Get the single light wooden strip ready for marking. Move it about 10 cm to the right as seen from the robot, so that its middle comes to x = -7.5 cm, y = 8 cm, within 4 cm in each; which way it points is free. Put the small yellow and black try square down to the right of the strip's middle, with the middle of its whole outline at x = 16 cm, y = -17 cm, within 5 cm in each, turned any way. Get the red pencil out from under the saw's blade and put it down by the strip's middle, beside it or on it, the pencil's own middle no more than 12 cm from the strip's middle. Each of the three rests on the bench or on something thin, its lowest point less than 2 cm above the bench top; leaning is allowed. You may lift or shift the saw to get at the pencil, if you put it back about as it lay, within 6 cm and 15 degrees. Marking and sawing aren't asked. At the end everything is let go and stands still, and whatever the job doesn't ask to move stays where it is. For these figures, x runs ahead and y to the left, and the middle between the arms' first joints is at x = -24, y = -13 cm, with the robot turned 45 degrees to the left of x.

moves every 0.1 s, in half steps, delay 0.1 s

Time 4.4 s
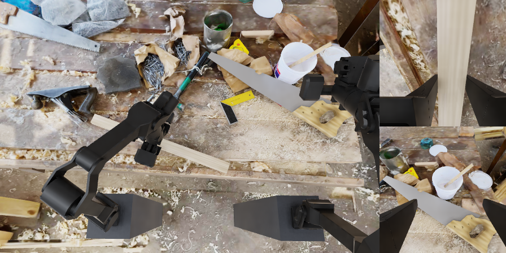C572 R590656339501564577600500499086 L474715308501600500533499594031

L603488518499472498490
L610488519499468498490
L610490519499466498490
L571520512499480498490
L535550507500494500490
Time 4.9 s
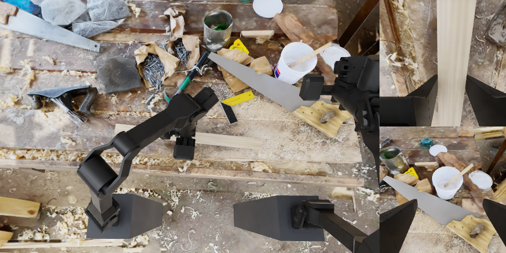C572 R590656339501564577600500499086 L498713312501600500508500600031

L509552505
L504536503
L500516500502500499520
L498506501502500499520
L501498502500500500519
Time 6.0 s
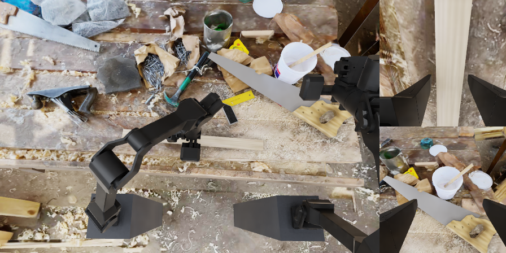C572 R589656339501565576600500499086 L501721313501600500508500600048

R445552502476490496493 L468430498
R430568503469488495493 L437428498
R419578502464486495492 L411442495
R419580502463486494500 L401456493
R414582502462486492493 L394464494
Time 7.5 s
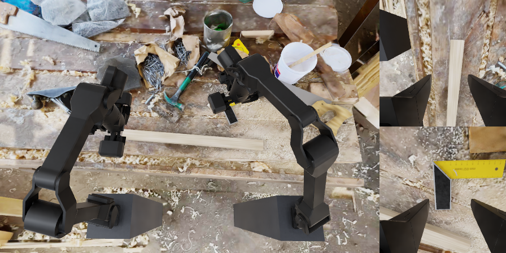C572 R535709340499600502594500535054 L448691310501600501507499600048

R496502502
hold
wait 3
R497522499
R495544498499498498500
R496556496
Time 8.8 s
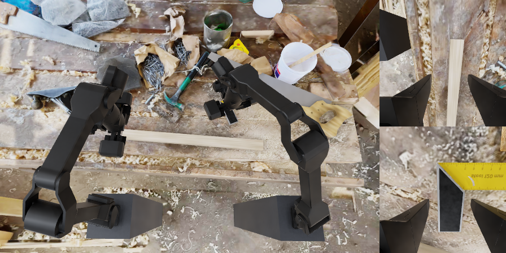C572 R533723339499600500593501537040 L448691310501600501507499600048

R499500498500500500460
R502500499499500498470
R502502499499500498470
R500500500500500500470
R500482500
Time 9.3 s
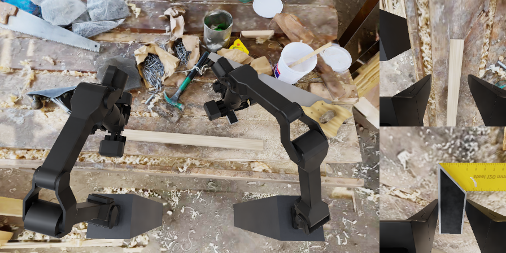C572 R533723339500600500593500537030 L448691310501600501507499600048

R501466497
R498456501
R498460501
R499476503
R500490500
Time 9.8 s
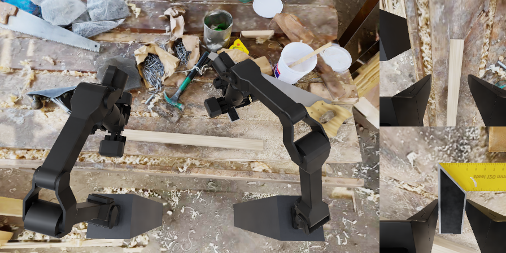C572 R533716339500600500593500537030 L448691310501600501507499600048

hold
hold
R512498479500510500490
R522496454500520500490
R541496433500530500490
R558496422500532500490
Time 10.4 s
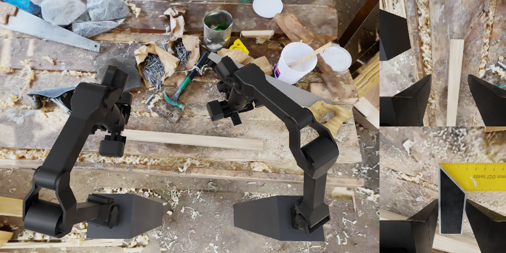C572 R537714331500600500597500526030 L448691310501600501507499600048

R574498428500532500490
R583498439500532500490
R589498445500530500490
R589498445500528500490
R588500443500526500490
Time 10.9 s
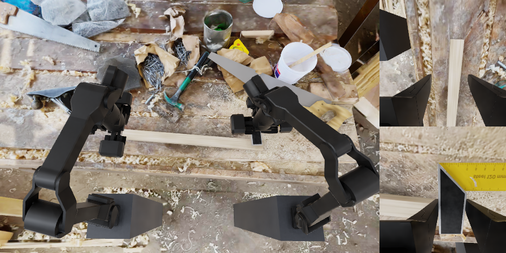C572 R558713315500600500600500499030 L448691310501600501507499600048

R589500445500526500490
R582504449500526500490
R575508454500524500490
R545532473500514500490
R518550491
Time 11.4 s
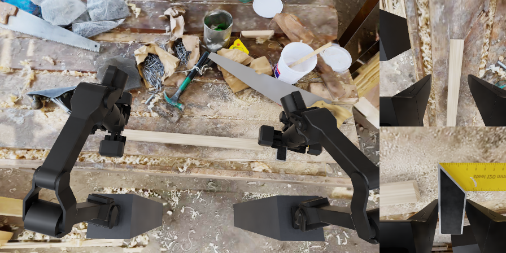C572 R576714304500600499598500480030 L448691310501600501507499600048

R500544500
R500532500
R498516501500500500518
R500506500500500500518
R500500500500500500518
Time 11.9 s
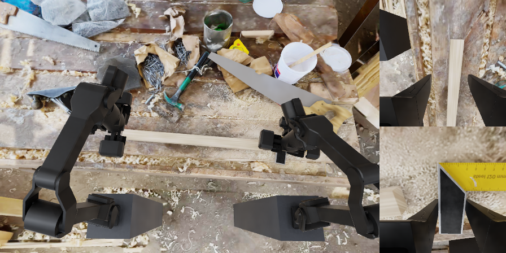C572 R577722303500600500598500479039 L448691310501600501507499600048

hold
hold
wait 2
R500474500
R498450501
R489438523505488502500
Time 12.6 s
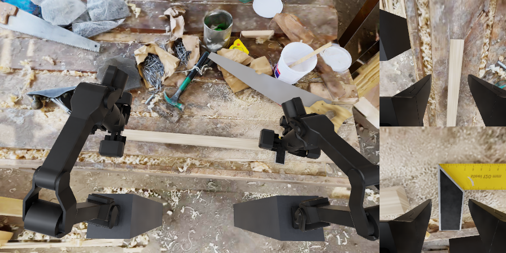C572 R577719303500600500598500479048 L448691310501600501507499600048

R481440543509478500500
R467456577516464501505
R458474592519458502505
R456482600521454501507
R454482601522454500500
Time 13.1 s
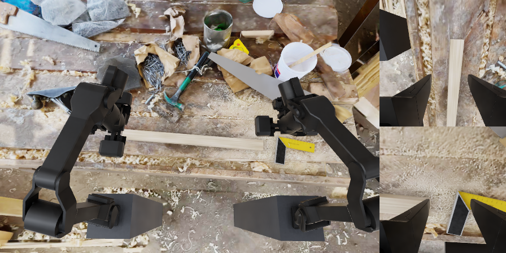C572 R570709319497599511600502505054 L448691310501600501507499600048

R454482601521452501507
R456482600521452501500
R456482600521454503506
R455482598521454503500
R453482599521454501506
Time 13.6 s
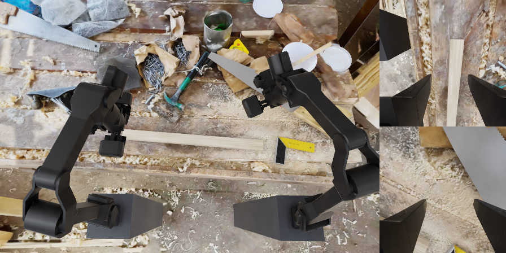C572 R558705346487595527588499548064 L448691310501600501507499600048

R452480597521452501500
R453482599522454500507
R455482598521454501500
R457482588519458502505
R461482579518462500500
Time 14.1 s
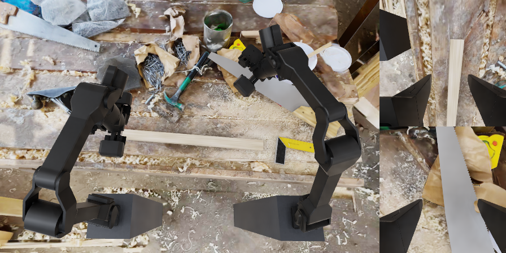C572 R547701368474590535565489575072 L448691310501600501507499600048

R474488555513474500500
R486494534507484501500
R494498514503492501500
R500500504
hold
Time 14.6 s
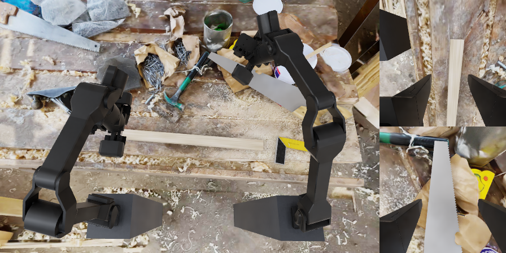C572 R543700378468587537551484584074 L448691310501600501507499600048

hold
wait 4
R512524492
R525548483499498498500
R520556486
R508550494
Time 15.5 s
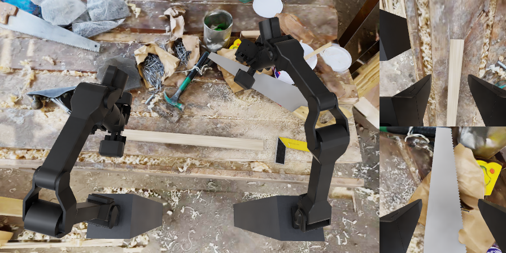C572 R546708376468588536550484585074 L448691310501600501507499600048

R500538500
R500530500
R497516499500500500460
R500504500501500502460
R498500501501500502460
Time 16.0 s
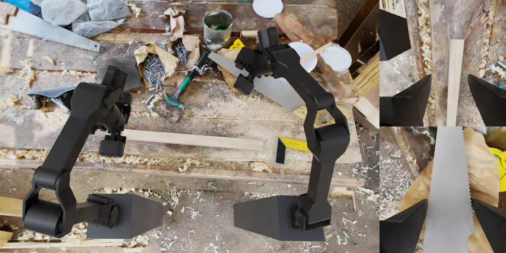C572 R546713376468588536550484585056 L448691310501600501507499600048

R501502502500500500460
R500500500500500500460
R500498500500500500460
R501484497505500502490
R503468496511500504490
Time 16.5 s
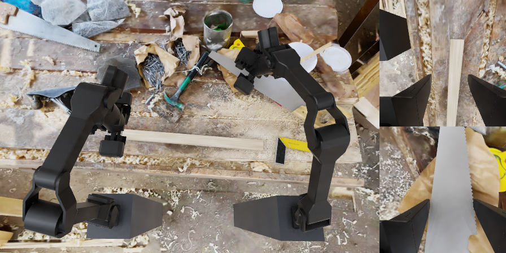C572 R546713376467587536551484585053 L448691310501600501507499600048

R504476498508500503490
R503490501
hold
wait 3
R490502476500494500490
R480500454500488500490
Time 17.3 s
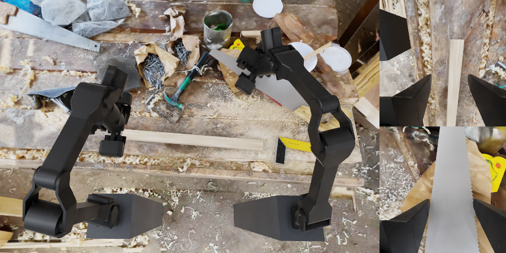C572 R546709374466585540550481584053 L448691310501600501507499600048

R474506435497482499490
R474506428497480499490
R474510426497478499490
R478514424496478500490
R481520425490478498490
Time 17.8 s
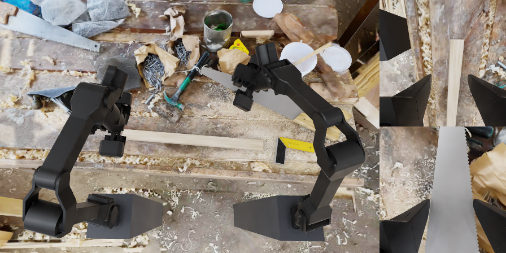C572 R540710358460586532536482592053 L448691310501600501507499600048

R483524426487480497490
R486528427483480497490
R490530429483480497490
R494532438482482495490
R495532445482484495490
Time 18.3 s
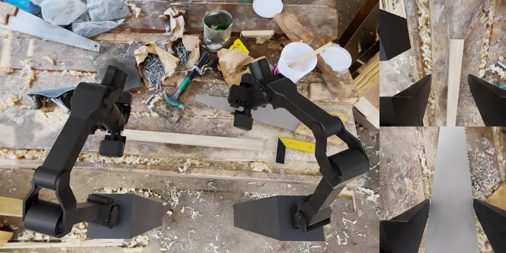C572 R536716340457589514519493598053 L448691310501600501507499600048

R497530468488492495490
R499530485495498494490
R500516496497500495521
R499504498499500498521
R499500498498500501520
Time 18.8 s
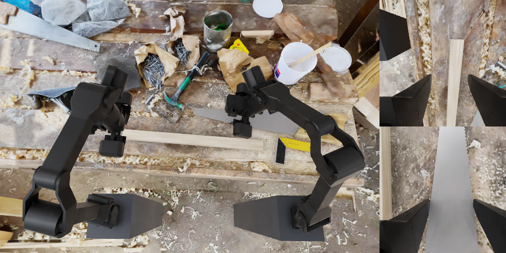C572 R536722334461592506513499599072 L448691310501600501507499600048

hold
hold
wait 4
R511478499
R521454498
R545444505503514501495
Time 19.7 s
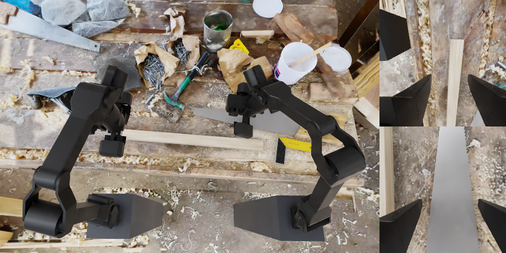C572 R538718334461592505514500599074 L448691310501600501507499600048

R561450510503526501495
R580474523501548502486
R592492528501564502489
R601500533501572502484
R602498535501572502491
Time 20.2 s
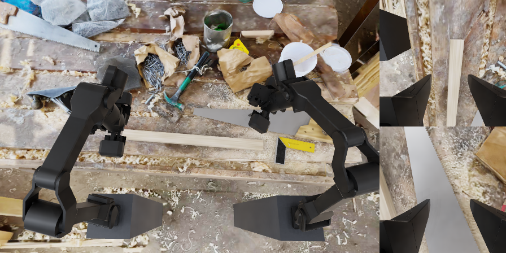C572 R558712339466591522553499585049 L448691310501600501507499600048

R599496534502570504483
R596498533502568504494
R572498525501550502491
R549498518501534502500
R524498508502516499500
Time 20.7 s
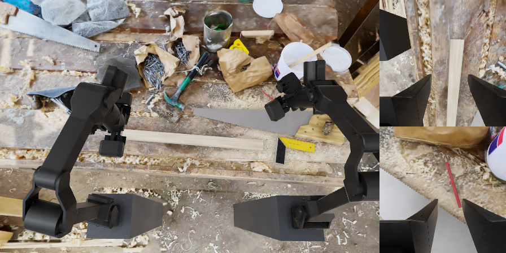C572 R577711346478591536586500551028 L448691310501600501507499600048

R508500503
hold
hold
hold
hold
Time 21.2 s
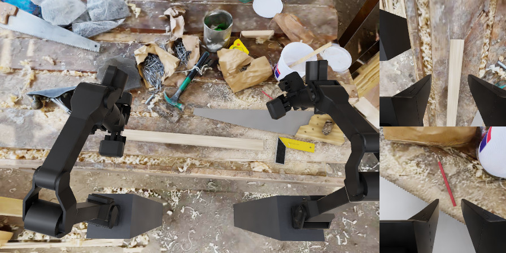C572 R579711347481591538588499547028 L448691310501600501507499600048

R495514507504500503500
R490528516506500504500
R487542524510500506500
R486548527510500506500
R489540523507502505500
R490530516
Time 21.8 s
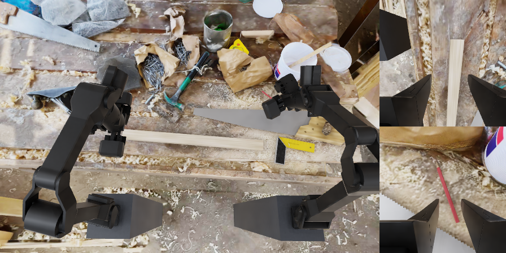C572 R576720351477587544588499547028 L448691310501600501507499600048

R494516510
R497510504
R499506503
R499506503
R501502502502500499471
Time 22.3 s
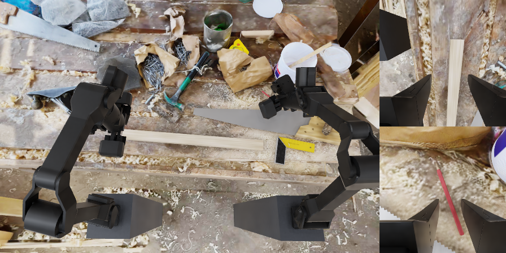C572 R575723353477587544588500547028 L448691310501600501507499600048

R501500502502500499471
R500502500500500500486
hold
hold
hold
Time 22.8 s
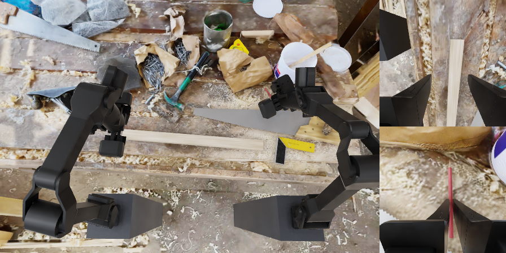C572 R575723353477586545588499547003 L448691310501600501507499600048

R511490508
R520478517
R512460510
R496452496
R490470494
R497488499
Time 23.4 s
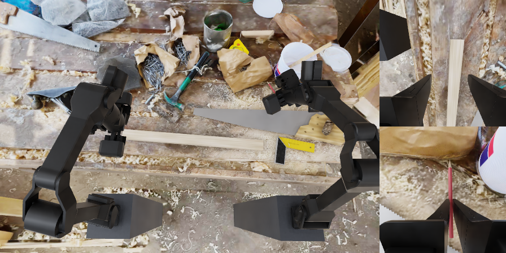C572 R576716354477587544588500547003 L448691310501600501507499600048

hold
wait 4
R479498488500490500497
R457500472500480500497
R427498451500468500497
R414498442500460500497
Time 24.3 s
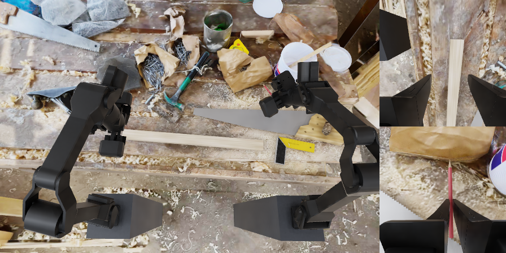C572 R571715351473586543584499554003 L448691310501600501507499600048

R401498440500456500497
R401498440499454498497
R399496445499456498497
R397496448498456501497
R395496458500456500497
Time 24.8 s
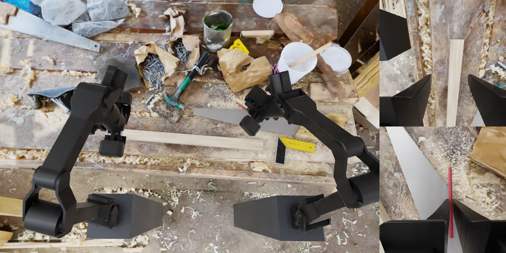C572 R546714337460587529558499582003 L448691310501600501507499600048

R392496462500456500497
R392494466500456500497
R389492470500456500497
R395498472500458500497
R401500475502458499497
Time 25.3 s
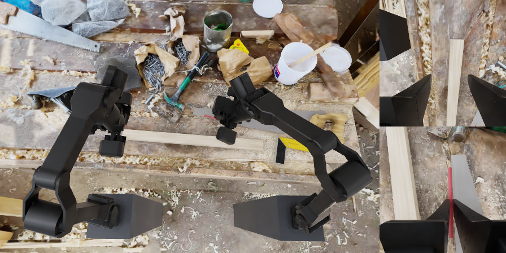C572 R519713328451587512524499597003 L448691310501600501507499600048

R438528484500476500497
R472550494500492500497
R496552500
R498538501
R500518500500500500515
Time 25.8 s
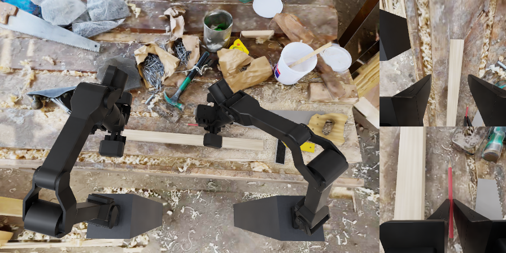C572 R508722326450587505509499600003 L448691310501600501507499600048

R499508498500500500515
R499500498500500500513
hold
hold
hold
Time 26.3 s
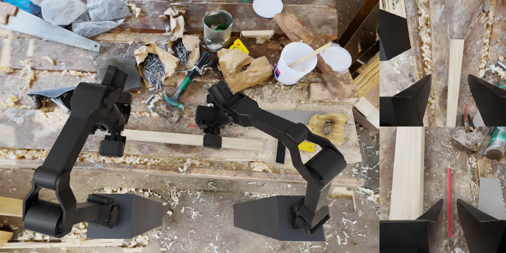C572 R508723326450587505509499600017 L448691310501600501507499600048

R514482497
R528458497
R553444512500500496518
R571444525498502492518
R583458542499504489535
R583472551500506487525
